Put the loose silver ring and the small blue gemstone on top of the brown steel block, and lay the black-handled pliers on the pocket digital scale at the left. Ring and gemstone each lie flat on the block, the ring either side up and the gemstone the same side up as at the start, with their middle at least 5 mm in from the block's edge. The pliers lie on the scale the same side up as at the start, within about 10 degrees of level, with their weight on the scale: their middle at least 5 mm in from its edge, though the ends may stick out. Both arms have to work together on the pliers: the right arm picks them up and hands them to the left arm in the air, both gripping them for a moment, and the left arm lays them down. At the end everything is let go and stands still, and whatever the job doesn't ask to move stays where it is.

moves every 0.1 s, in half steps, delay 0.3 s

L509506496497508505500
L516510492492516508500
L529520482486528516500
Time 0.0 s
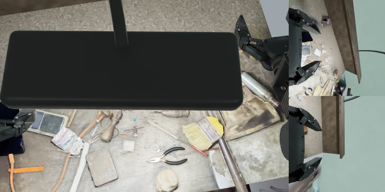C571 R565668365489527596599499512108e572663219 L427669314526558577595498469109e426657194

L538526478483536521500
L543530474479542522500
L543530474479542522500
L544528476479542524500
L544526476479544524500
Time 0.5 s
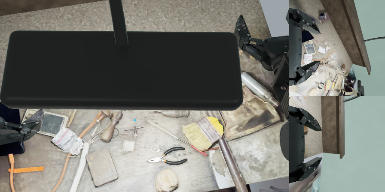C571 R565668365489527596599499512108e572663219 L434674310535571561584505446109e411650198

L544524478481544523500
L542526479481542523500
L542526479481542523500
L540524479481542523500
L537520482483538521500
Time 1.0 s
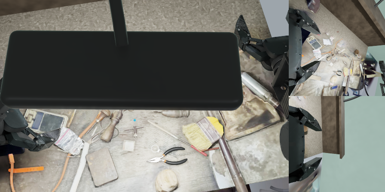C571 R565668365489527596599499512108e572663219 L445681303536587532556507417109e391636215

L530516486484534519500
L521512493489524515500
L514506498495518512500
L508502498497510505500
hold
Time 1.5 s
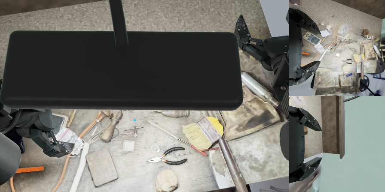C571 R565668365489527596599499512108e572663219 L454687298527596508527501404109e386626236

hold
hold
L516508500500512502460
L534516495501526506460
L560526491504544509460
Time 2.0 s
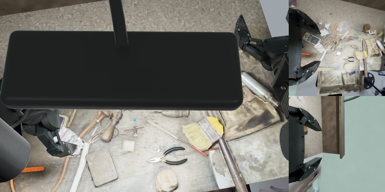C571 R565668365489527596599499512108e572663219 L455687298525597506523500403109e387624242

L578534488505558511460
L585540484503564514467
L583540487505564513477
L584540489505564513488
L583540487505564513500
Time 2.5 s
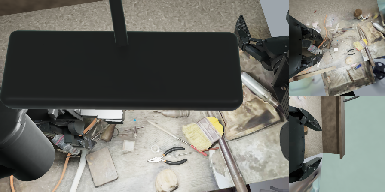C571 R565668365489527596599499512108e572663219 L470694296518598501482504402050e393625252

L584540489505564513500
L584540489505564513500
L578542490505562513500
L570544492505560513500
L545550497504536509500
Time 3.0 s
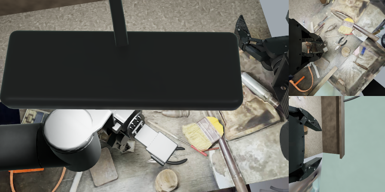C571 R565668365489527596599499512108e572663219 L492704293506600498430503429039e408628267

L523556500501512504500
L510548498
L504536493
L502518493
L502508493
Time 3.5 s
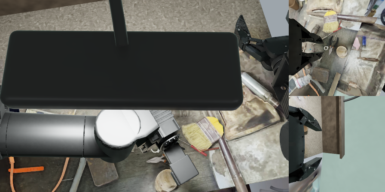C571 R565668365489527596599499512108e572663219 L502716292500600500413500450039e421631274

L503502495
L503502495
L503502495
L503502495
L503502497
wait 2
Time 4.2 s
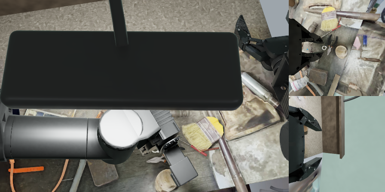C571 R565668365489527596599499512108e572663219 L502719292500600500413500450039e422632274

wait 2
L500504500
L500510500
L500512498
L498512499
L498512499
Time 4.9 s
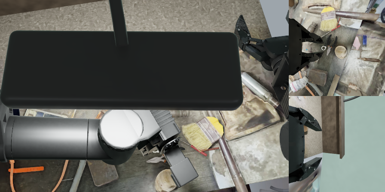C571 R565668365489527596599499512108e572663219 L503719292500600500413500451039e422633273

L498512499
L500512498
L500512498
L500508500
L500506500
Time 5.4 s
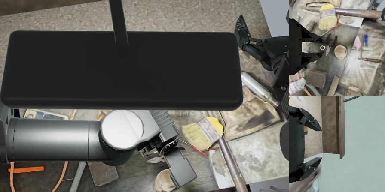C571 R565668365489527596599499512108e572663219 L503722292500600500413500451039e422633273

L500506500
L500506498
L498506499
L500500500
hold
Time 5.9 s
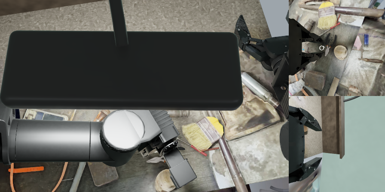C571 R565668365489527596599499512108e572663219 L503724292500600500413500451039e423634272

L500498500
hold
L498500500500500500475
L498500500500500500475
L500500500500500500481
L498502500500500500492
L498500499500500500493
L498500499500500500493
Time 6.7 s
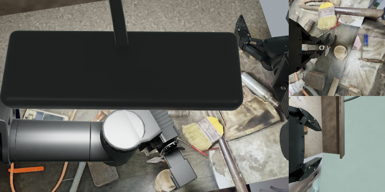C571 R565668365489527596599499512108e572663219 L503723292500600500413500451021e422634272

hold
L496482501
L496462501
L480436495
L462418487
L426446467
L399476454
L388496440
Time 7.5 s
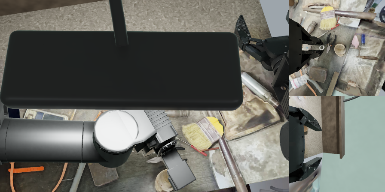C571 R565668365489527596599499512108e572663219 L499713288500600499413499451021e415631270

L393498437
L425516455
L456534472
L480536487
L490530494
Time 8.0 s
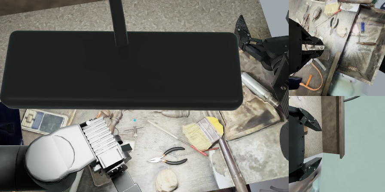C571 R565668365489527596599499512108e572663219 L474711277501600500413501451021e396624258

L498520499
L500514498
L500508500
hold
hold
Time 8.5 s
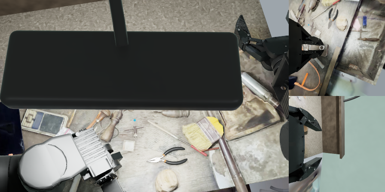C571 R565668365489527596599499512108e572663219 L472717275500600500413500451021e393624255

hold
hold
L500500500500500500514
L500500500500500500509
L500500500500500500506
hold
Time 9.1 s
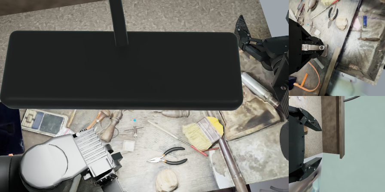C571 R565668365489527596599499512108e572663219 L472718275500600500413500451023e394625255

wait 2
L500474502
L501450506
L522452552502504500500
L541464597502510500500
L553480625504512501500
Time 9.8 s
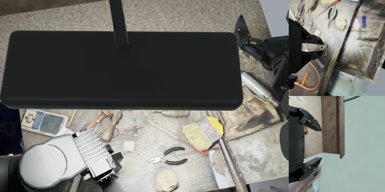C571 R565668365489527596599499512108e572663219 L472714275500600499413500451029e395624257

L552490631504512501500
L550502623502512501500
L548508622504510499500
L528528577
L508544539
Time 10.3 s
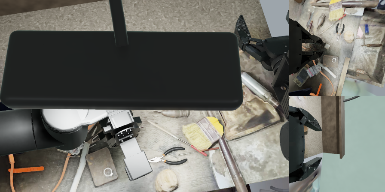C571 R565668365489527596599499512108e572663219 L485711300500600499408499462029e406624268

L500544508
L500534498
L500516498
L498504499
hold
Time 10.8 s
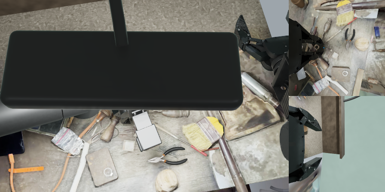C571 R565668365489527596599499512108e572663219 L489719311501600500407501464029e415626274

hold
L500504500500500502490
L500510500500500502490
L500512498500500500492
L498508499
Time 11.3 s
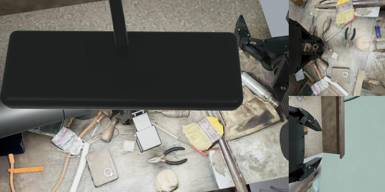C571 R565668365489527596599499512108e572663219 L489720311500600500407500464027e416627274

L498508500
L498512500
L500510500
L500508498
L500506500
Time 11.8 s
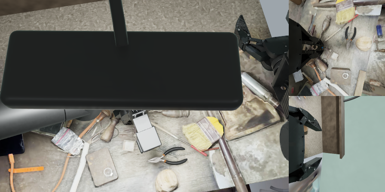C571 R565668365489527596599499512108e572663219 L489722311500600501407501463020e417628274

L500506498
L500506500
L500500500
hold
hold
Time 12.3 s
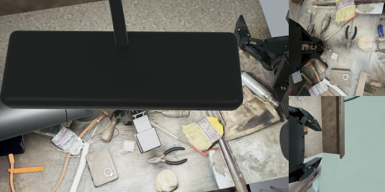C571 R565668365489527596599499512108e572663219 L489723311500600500407500464020e417628274

hold
L500500500500500500486
L500500500500500500486
L500502500500500500491
hold
hold
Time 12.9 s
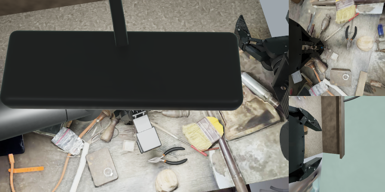C571 R565668365489527596599499512108e572663219 L489723311500600500407500464006e417628274

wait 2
L500480500
L500462500
L484434486
L468418471
L441444441
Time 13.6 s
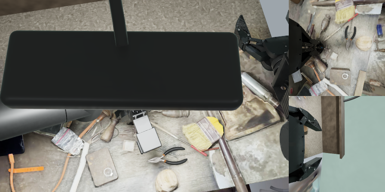C571 R565668365489527596599499512108e572663219 L489721310500600500407500464005e414627272

L423476417
L413494401
L416496400
L440514429
L465534453
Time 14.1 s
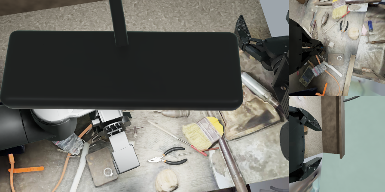C571 R565668365489527596599499512108e572663219 L473710294500600501407500464005e399623262

L486536477
L493530489
L498520500
L500514500
L500506500
